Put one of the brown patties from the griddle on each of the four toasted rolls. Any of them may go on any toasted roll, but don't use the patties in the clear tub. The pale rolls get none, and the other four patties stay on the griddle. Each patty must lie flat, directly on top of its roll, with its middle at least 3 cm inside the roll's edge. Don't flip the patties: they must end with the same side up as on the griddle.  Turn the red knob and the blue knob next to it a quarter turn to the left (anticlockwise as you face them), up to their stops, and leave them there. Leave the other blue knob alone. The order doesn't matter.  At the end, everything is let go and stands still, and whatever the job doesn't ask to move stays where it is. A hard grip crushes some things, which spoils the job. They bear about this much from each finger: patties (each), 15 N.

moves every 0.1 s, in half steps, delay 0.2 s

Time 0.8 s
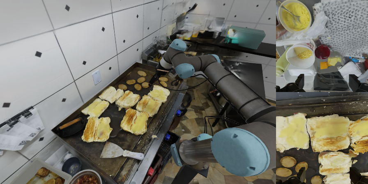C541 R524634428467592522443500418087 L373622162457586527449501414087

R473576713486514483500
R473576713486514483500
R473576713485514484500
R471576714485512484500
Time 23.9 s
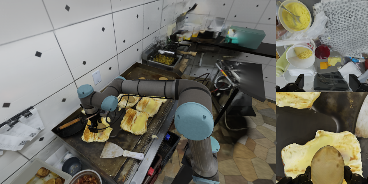C541 R437680366500600500488500401066 L373622162457586527449501414087

R501508497
R500506500
hold
hold
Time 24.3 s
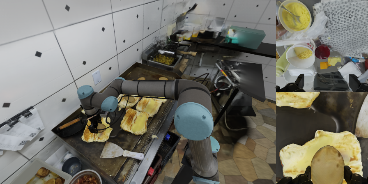C541 R437681366500600500488500401066 L373622162457586527449501414087

hold
hold
hold
R500498500500500500516
R500498500500500500516
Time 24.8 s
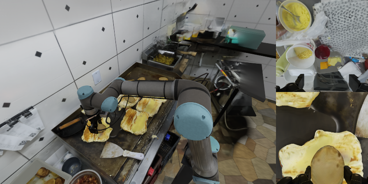C541 R437681366500600500488500401066 L373622162457586527449501414087

R500498500500500500516
R500498500500500500516
hold
hold
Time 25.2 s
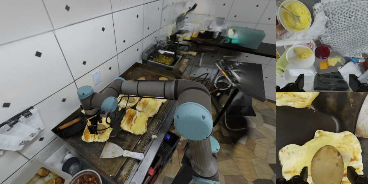C541 R437681366500600500488500401080 L373622162457586527449501414087

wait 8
R500488500
R500476500
R504454509500498500500
R509434521
R520440556500492500500
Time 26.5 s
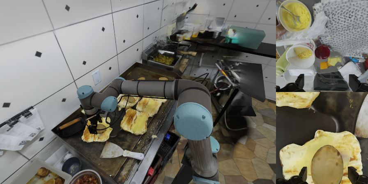C541 R437680366500600500488500401082 L373622162457586527449501414087

R531452589500488500500
R545468633500482500500
R556478664500478500500
R565486686500474500500
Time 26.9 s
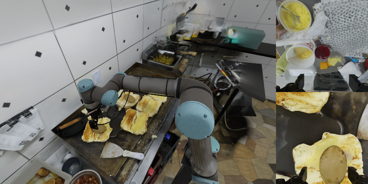C541 R439673372500600500491500400082 L373622162457586527449501414087

R571490699500472500500
R575492704500472500500
R577494708500472500500
R576492710500472500500
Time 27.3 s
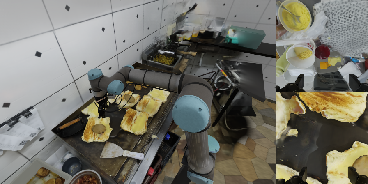C541 R447671396500600500503500400082 L373622162457586527449501414087

R574492711500472500500
R574496711500472500500
R574496711500472500500
R576496710500472500500
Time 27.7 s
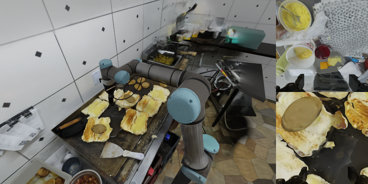C541 R456669421500600500514500401082 L373622162457586527449501414087

R576496710500472500500
R576496710499472498500
R577496712499472498500
R576498713499470498500
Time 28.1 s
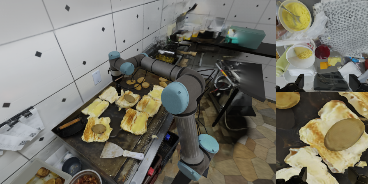C541 R465668447499600500526500403082 L373622162457586527449501414087

R576500713500470500500
R573512705500472500500
R572522696500472500500
R563532671498476501500
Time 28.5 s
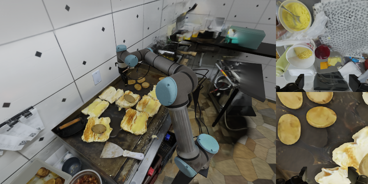C541 R474668472500600500538500407082 L373622162457586527449501414087

R555540648497480499500
R541538612497484499500
R530534583499488498500
R519526552500492500500
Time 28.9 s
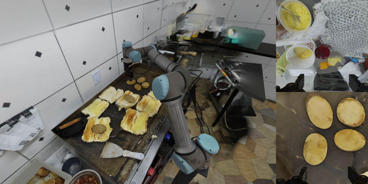C541 R481671493499600500546500411082 L373622162457586527449501414087

R512518530
R508512516
R504508509
R500506504
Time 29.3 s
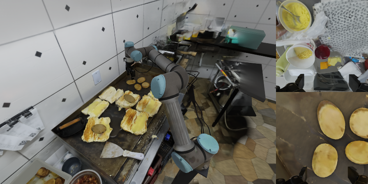C541 R483673498500600500549500413082 L373622162457586527449501414087

R499506503
R499504503
hold
hold
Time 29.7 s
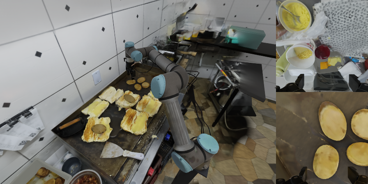C541 R483674499499600500550500413082 L373622162457586527449501414087

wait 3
R501510497499500498495
R501522497499500498495
R501542497499500498495
R501562497
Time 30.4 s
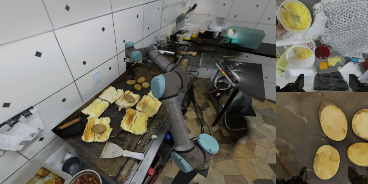C541 R483675499500600500550500413082 L373622162457586527449501414087

R499568498
R499566498
R499556498
R499548498
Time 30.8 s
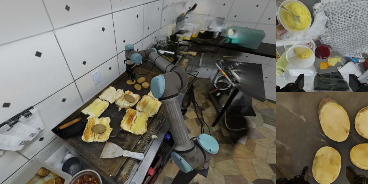C541 R483681499500600499549499413077 L373622162457586527449501414087

R499532498
R499522498
R499512498
R499508498
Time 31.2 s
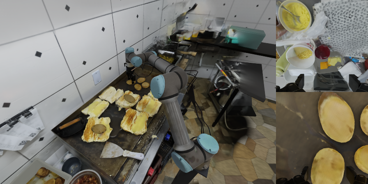C541 R483686499500600499549499413077 L373622162457586527449501414087

R499504498500500500491
R499504498500500500491
R499502498500500500491
hold
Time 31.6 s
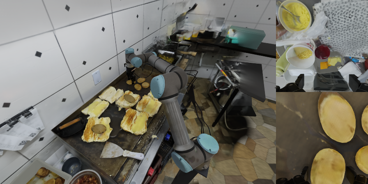C541 R483687499500600499549499413077 L373622162457586527449501414087

R499492498
R499484498
R499466498
R499446498
R500428500
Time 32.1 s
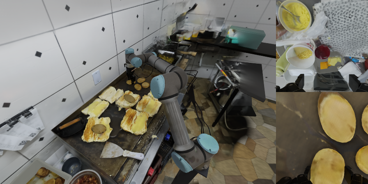C541 R483687499500600499549499413068 L373622162457586527449501414087

R500416500
R500424500
R500434500
R500452500
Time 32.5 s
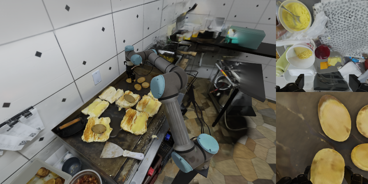C541 R483680499500600499549499413068 L373622162457586527449501414087

R500468500
R500478500
R500484500
R500488500
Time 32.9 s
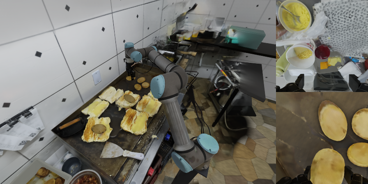C541 R483675499500600499549499413068 L373622162457586527449501414087

R500490500
R500492500
R500492500
R500496500
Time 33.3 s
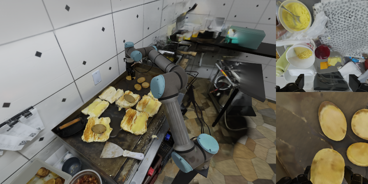C541 R483674499500600499549499413068 L373622162457586527449501414087

hold
hold
hold
hold
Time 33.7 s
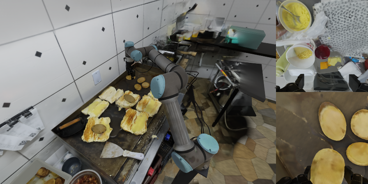C541 R483673499500600499549499413068 L373622162457586527449501414087

R505496490
R510490479
R526478448500498500500
R538468418
R558468377500494500500
R573470344500492500500
R584480320500492500500
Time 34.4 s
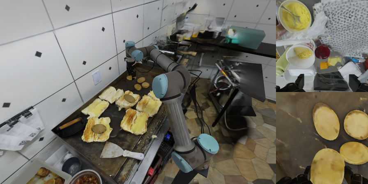C541 R486671494500600499550499413068 L373622162457586527449501414087

R590490304500492500500
R595498296500492500500
R596502291500492500500
R598504290500492500500
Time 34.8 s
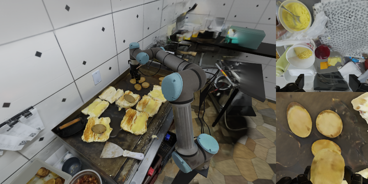C541 R497667471500600499553500415068 L373622162457586527449501414087

R598504290500490500500
R593506297500492500500
R590506304500492500500
R577518331500492500500
